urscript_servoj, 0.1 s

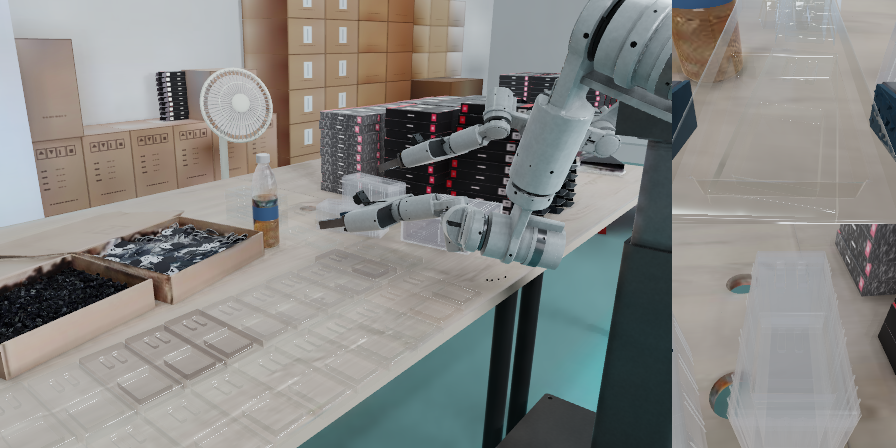R joints -49 102 49 -66 -33 60 57, 688 -106 165, 92 -7 -39, -8 -100 0, 94. L joints -110 -103 147 -54 68 57 -97, 671 157 76, 95 7 -30, 8 -100 1, 71. Camera -178 1105 478, 63 -71 -31, -75 -67 0
servoj([-0.8506, 1.7764, 0.8544, -1.1524, -0.5766, 1.0524, 0.9900]) # right
rq_move(0) # right
servoj([-1.9231, -1.7919, 2.5690, -0.9463, 1.1837, 0.9901, -1.6893]) # left
rq_move(63) # left

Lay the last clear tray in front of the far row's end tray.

servoj([-0.8425, 1.7825, 0.8578, -1.1418, -0.5786, 1.0566, 0.9861]) # right
rq_move(1) # right
servoj([-1.8987, -1.7819, 2.5819, -1.0020, 1.1983, 1.0190, -1.6647]) # left
rq_move(75) # left
